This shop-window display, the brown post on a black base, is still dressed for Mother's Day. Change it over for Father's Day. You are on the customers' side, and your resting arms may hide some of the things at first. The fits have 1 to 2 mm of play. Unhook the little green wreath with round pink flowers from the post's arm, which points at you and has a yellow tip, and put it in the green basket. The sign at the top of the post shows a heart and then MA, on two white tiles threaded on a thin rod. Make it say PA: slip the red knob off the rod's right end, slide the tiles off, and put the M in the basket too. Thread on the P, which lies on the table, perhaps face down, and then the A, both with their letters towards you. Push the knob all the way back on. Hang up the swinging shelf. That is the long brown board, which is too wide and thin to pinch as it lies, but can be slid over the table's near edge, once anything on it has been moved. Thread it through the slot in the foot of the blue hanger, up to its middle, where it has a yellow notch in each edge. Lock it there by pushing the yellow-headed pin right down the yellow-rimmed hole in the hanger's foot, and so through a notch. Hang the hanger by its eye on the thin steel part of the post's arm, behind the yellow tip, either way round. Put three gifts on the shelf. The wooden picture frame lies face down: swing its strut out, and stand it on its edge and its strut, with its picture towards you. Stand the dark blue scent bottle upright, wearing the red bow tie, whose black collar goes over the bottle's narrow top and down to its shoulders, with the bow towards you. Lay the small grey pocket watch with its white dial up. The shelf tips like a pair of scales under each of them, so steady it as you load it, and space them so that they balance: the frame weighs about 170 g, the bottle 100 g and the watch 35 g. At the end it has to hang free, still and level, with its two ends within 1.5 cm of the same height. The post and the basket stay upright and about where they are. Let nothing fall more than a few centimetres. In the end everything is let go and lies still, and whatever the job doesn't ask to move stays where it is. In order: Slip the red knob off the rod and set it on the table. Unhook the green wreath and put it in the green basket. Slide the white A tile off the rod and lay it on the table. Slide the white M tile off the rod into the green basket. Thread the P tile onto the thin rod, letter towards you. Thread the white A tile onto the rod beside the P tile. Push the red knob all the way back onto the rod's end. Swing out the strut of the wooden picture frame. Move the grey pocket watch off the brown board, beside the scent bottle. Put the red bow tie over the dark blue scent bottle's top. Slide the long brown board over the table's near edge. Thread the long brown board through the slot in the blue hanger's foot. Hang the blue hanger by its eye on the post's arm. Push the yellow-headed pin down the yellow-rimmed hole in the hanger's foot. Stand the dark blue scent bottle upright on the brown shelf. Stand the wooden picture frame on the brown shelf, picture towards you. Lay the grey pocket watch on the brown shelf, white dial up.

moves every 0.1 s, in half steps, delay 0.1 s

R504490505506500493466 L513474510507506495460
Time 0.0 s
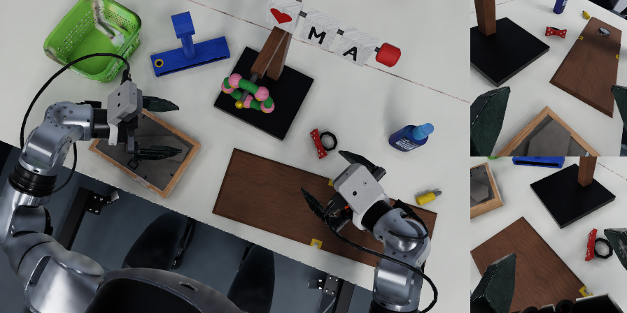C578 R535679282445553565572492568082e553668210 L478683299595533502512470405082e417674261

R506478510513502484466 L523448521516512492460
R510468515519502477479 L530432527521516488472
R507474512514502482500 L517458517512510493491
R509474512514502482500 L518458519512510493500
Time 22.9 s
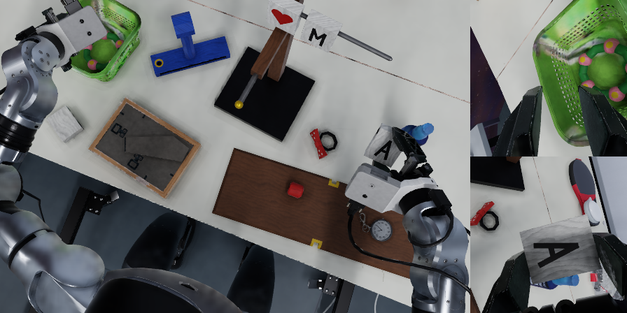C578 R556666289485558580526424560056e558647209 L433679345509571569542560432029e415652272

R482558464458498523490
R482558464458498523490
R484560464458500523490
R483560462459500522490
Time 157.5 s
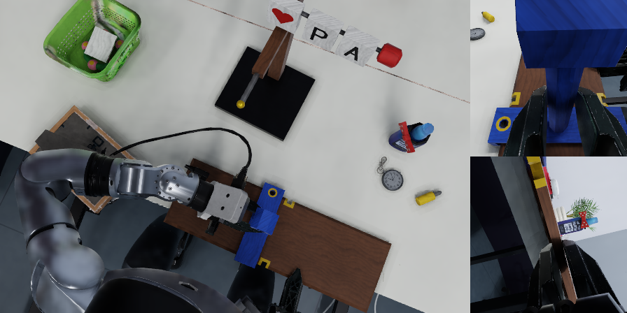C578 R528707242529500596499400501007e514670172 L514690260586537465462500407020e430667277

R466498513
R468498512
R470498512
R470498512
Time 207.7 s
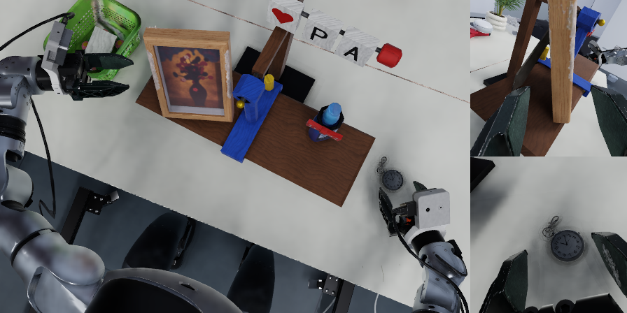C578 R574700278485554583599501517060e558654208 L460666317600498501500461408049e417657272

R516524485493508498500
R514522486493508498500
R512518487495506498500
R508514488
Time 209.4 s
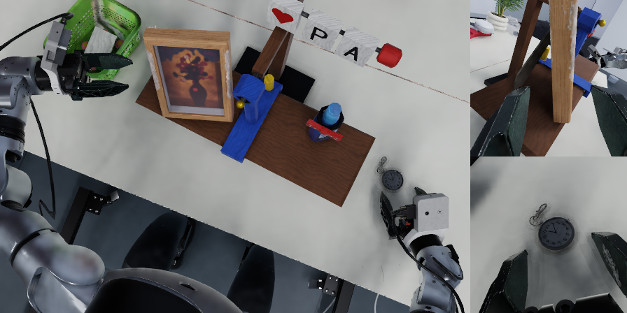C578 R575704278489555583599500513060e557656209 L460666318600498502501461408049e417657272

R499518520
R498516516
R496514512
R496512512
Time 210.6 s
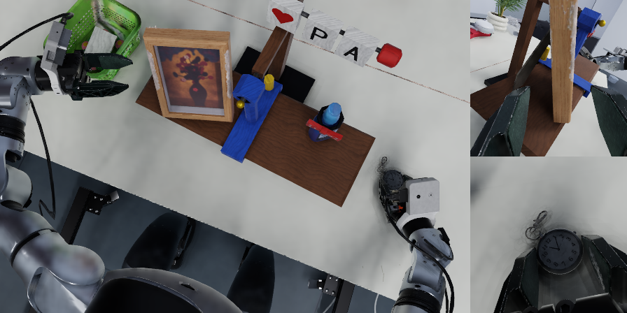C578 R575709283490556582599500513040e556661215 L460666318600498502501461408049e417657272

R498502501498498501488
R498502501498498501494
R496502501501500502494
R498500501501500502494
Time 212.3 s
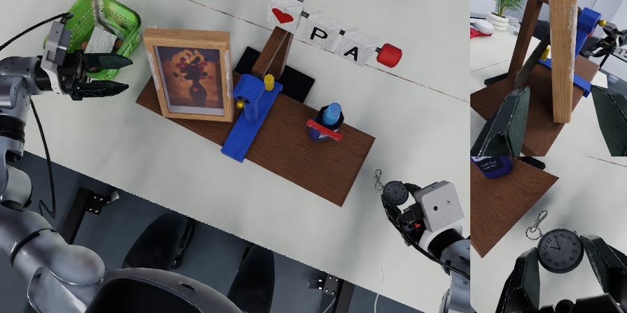C578 R560675274463562569589502546040e556636204 L460666318600498502501461408049e417657272

R419452508503482503500
R422464515504488500500
R421476524504492499500
R420484527506492498500
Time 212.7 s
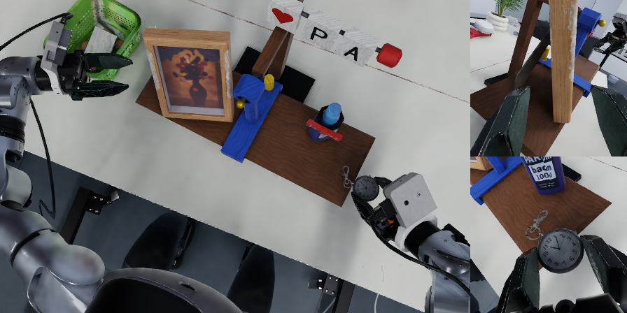C578 R548670275456561566584503554040e555632203 L460666318600498502501461408049e417657272

R425496534504496494500
R434504535503500492500
R446508532503502492500
R460508524503504492500
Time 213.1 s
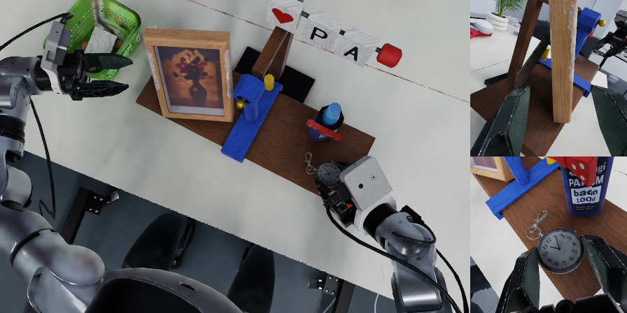C578 R533670281455561565583500556040e557636207 L460666318600498502501461408049e417657272

R479502517504504494500
R485508512502502495500
R491512510
R490514508
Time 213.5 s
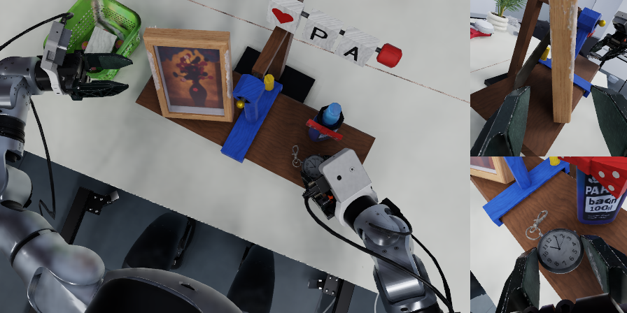C578 R530673283458562566584499555040e558640210 L460666318600498502501461408049e417657272

R497512508505502496500
R497512508505502496500
R495510509506500498500
R493508509
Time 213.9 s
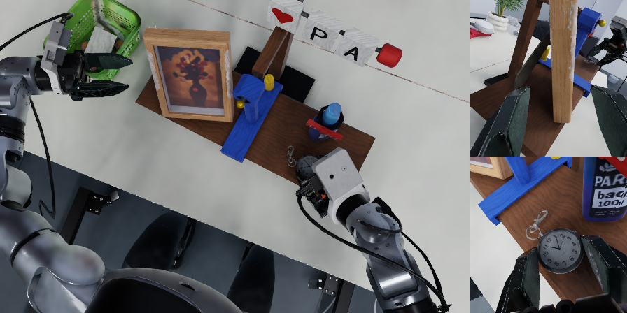C578 R529676284459563566584498554040e559642211 L460666318600498502501461408049e417657272

R494508507
R496502506
R500498504
R498494505
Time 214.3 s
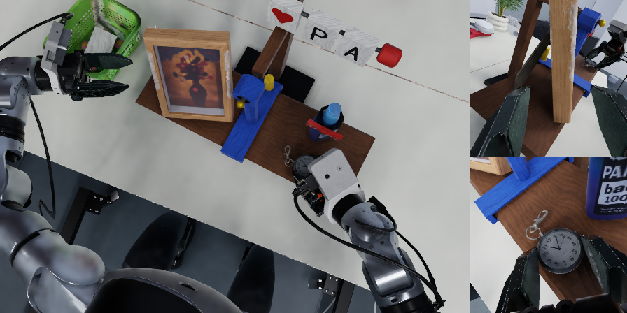C578 R528678284459563566584498554040e559643212 L460666318600498502501461408049e417657272

R500492504
R500492504
R500492504e500508500
R500494504e500508500
R500494504
R501496502
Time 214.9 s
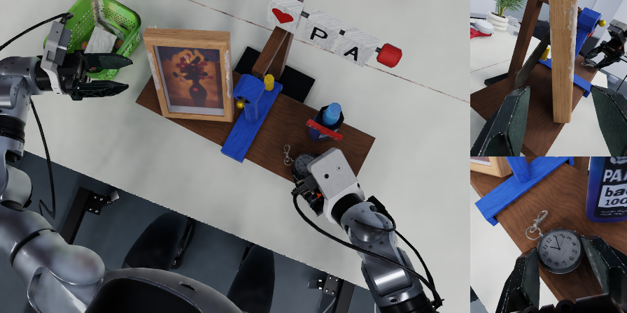C578 R528677285459561568584496554040e559644212 L460666318600498502501461408049e417657272

hold
hold
hold
hold
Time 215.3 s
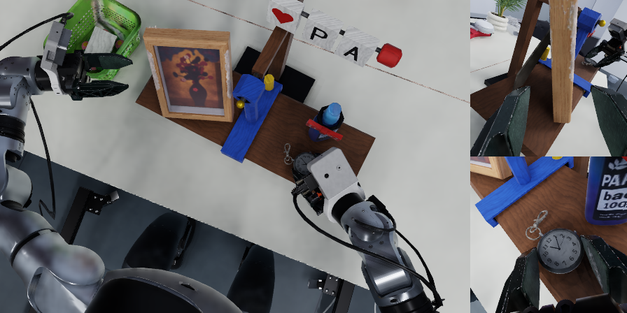C578 R528677285459561568584496554040e559644212 L460666318600498502501461408049e417657272

R499512498
R499522496502500499500
R497520497
R497516499
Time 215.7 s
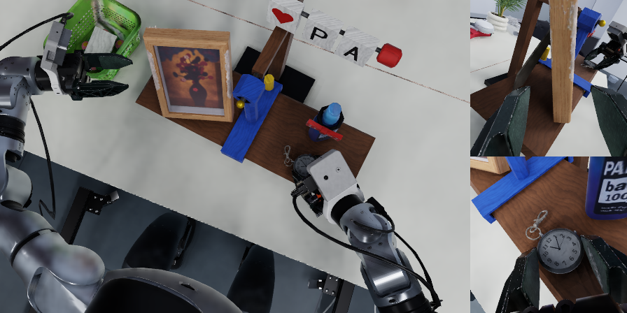C578 R528680284460562568584496554040e559645212 L460666318600498502501461408049e417657272

R496514501
R495514504501500504500
R491514506503502507500
R495512504502502506500
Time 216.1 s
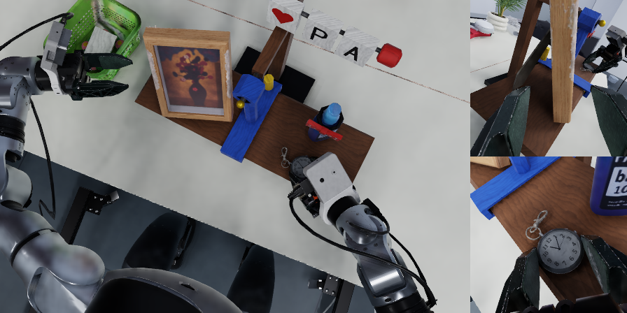C578 R527682284458560568584496555040e559646212 L460666318600498502501461408049e417657272

R495510504505502507500
R494510507505500507500
R494510507505500507500
R497506503
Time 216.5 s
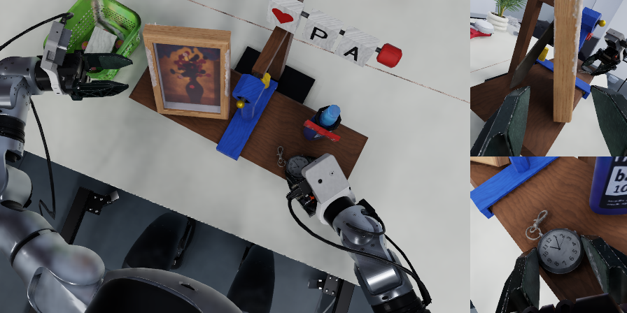C578 R526683285456556570584498554040e559649212 L460666318600498502501461408049e417657272

hold
hold
R503504501
R503504501
hold
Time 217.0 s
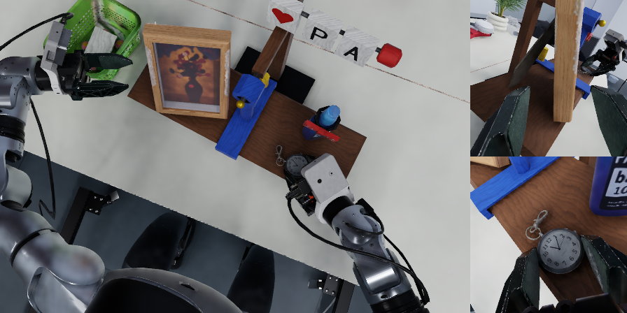C578 R526684286456556570584498554040e559649212 L460666318600498502501461408049e417657272

hold
hold
R500502500498500501514
R500502500498500501513
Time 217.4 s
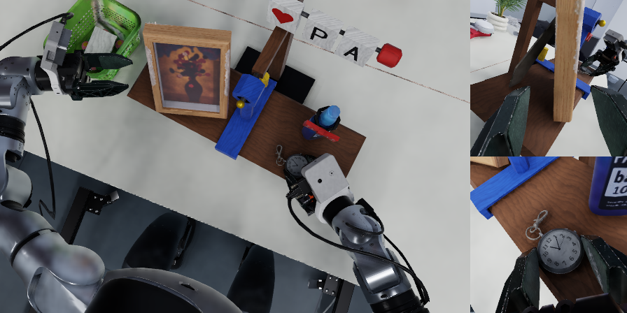C578 R526684286456556570584499554044e559649212 L460666318600498502501461408049e417657272

R499500498498500501508
hold
hold
hold
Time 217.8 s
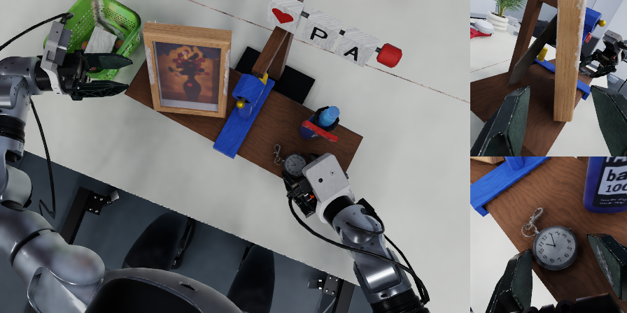C578 R526684286456557570584499554052e558648210 L460666318600498502501461408049e417657272

R510484481
R520470464
R531458453
R526454457504498505500
R525458466506498504500
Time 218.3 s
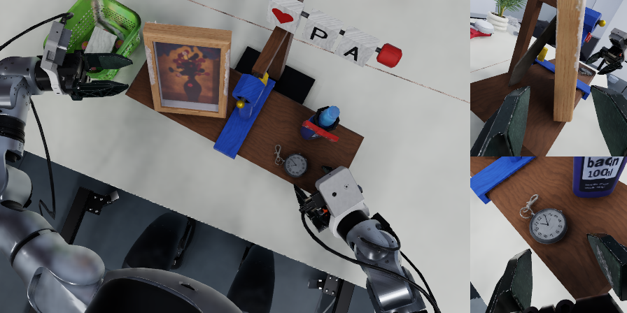C578 R533680278459559569585498553052e557639205 L460666318600498502501461408049e417657272

R523468476507498506500
R521478483507498506500
R525488486
R525492486
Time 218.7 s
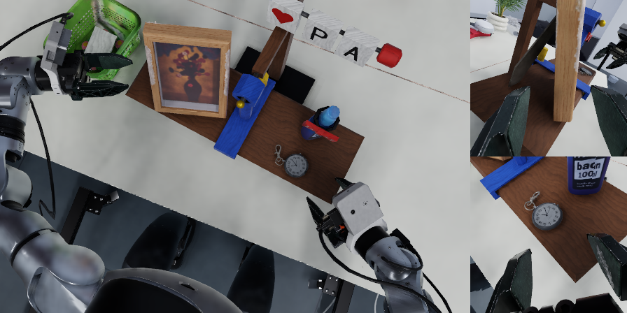C578 R536676274456556570584498555052e554630202 L460666318600498502501461408049e417657272

R521496488
R522498489
R520500490
R522500489
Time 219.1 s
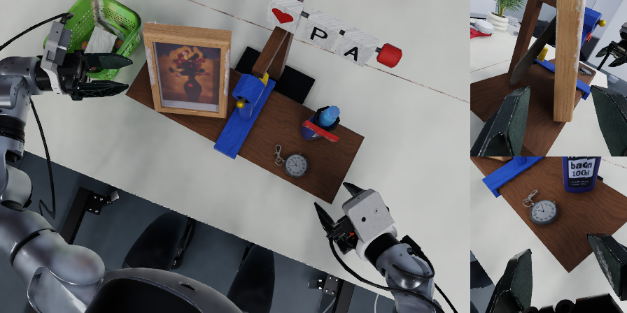C578 R538675272455556570583498555052e553627201 L460666318600498502501461408049e417657272

R521500488
R516500492
R511502496
R508504499
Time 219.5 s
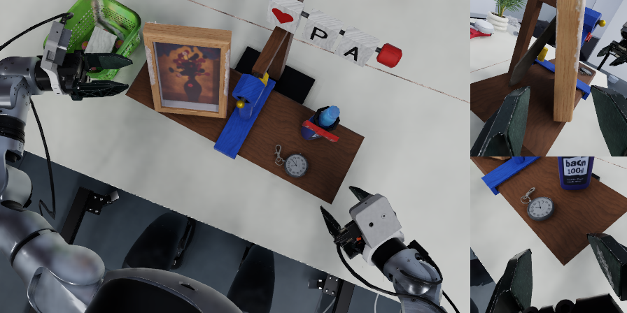C578 R540674270455555570583498555052e552625201 L460666318600498502501461408049e417657272

R508504499
R510504498
R508504499
R506502500
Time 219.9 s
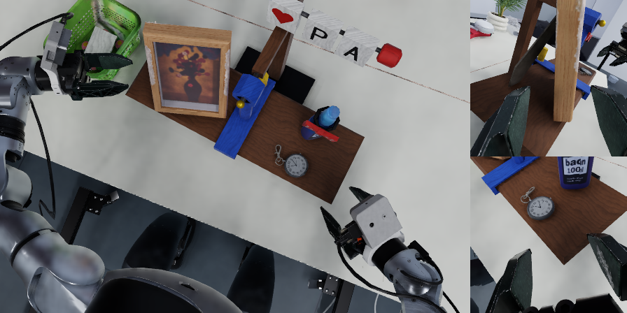C578 R540674270455556570584499555052e552625201 L460666318600498502501461408049e417657272

R504502500
hold
hold
hold
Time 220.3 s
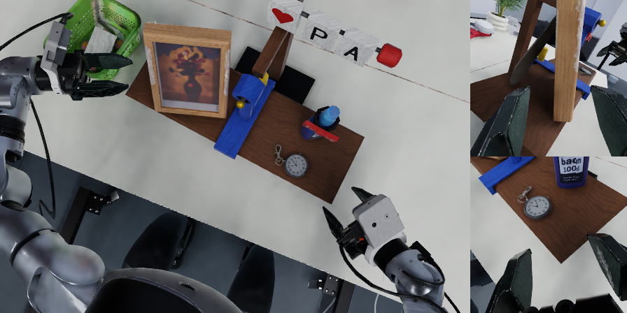C578 R541674270456556570584499554052e552625201 L460666318600498502501461408049e417657272

hold
hold
hold
hold
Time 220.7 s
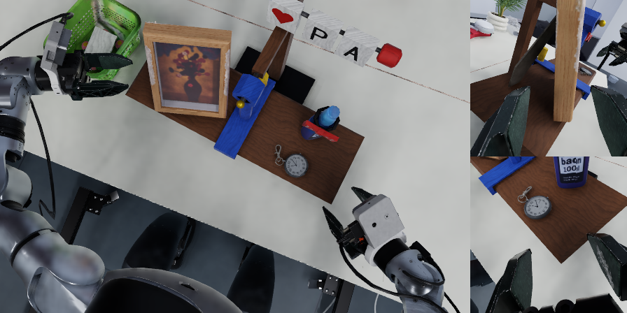C578 R541674270456556570584499554052e552626201 L460666318600498502501461408049e417657272

hold
hold
hold
hold
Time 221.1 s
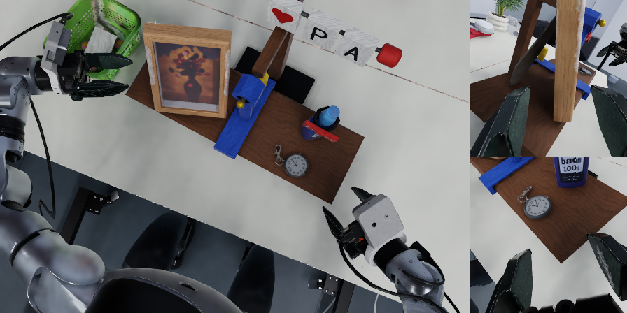C578 R541675270456556570584499554052e552626201 L460666318600498502501461408049e417657272

hold
hold
hold
hold
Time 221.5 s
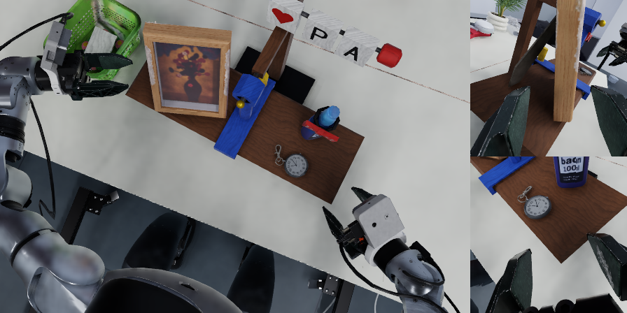C578 R541675270456556570584499554052e552626201 L460666318600498502501461408049e417657272

done
